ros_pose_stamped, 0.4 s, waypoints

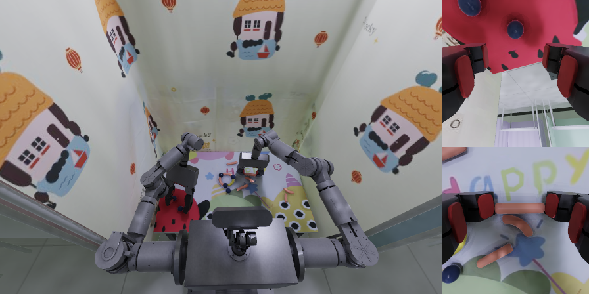R 586 -162 25, 21 -3 -98, -13 -99 0, 64. L 324 311 82, -46 20 -87, -44 -90 3, 106. Camera -124 56 1162, 65 -1 -76, -2 -100 0
right_pose: {position: {x: 0.5860, y: -0.1616, z: 0.0254}, orientation: {x: 0.992, y: -0.066, z: 0.106, w: 0.007}}
right_gripper: {position: 0.0642}
left_pose: {position: {x: 0.3243, y: 0.3107, z: 0.0822}, orientation: {x: -0.940, y: 0.220, z: 0.255, w: 0.045}}
left_gripper: {position: 0.1060}

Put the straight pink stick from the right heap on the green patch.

right_pose: {position: {x: 0.5855, y: -0.1610, z: 0.0750}, orientation: {x: 0.992, y: -0.068, z: 0.107, w: 0.005}}
right_gripper: {position: 0.0528}
left_pose: {position: {x: 0.3243, y: 0.3108, z: 0.0823}, orientation: {x: -0.940, y: 0.220, z: 0.255, w: 0.045}}
left_gripper: {position: 0.1058}
